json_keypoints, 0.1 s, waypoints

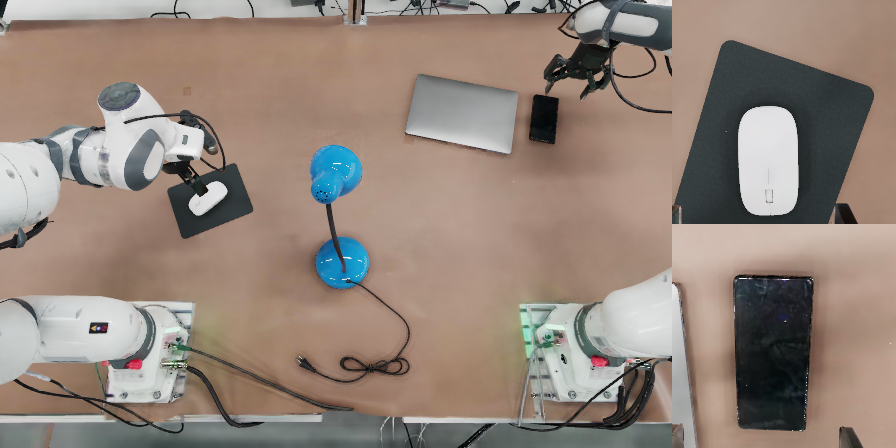R 603 -550 123, -20 5 -98, -24 -97 0, 85. L 369 414 129, 1 0 -100, -74 -67 -1, 84. Camera -46 38 1046, 31 2 -95, -1 -100 -2
{"right": {"points": [627.0, -556.4, 240.2, 615.4, -499.7, 122.8, 590.8, -601.3, 122.7]}, "left": {"points": [368.3, 413.8, 248.9, 330.4, 379.0, 128.5, 407.9, 449.0, 129.2]}}

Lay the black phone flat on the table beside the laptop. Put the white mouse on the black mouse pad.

{"right": {"points": [627.1, -556.3, 239.5, 615.3, -499.8, 122.0, 590.7, -601.4, 122.2]}, "left": {"points": [369.9, 413.0, 247.0, 331.6, 377.7, 126.9, 408.4, 448.3, 127.0]}}
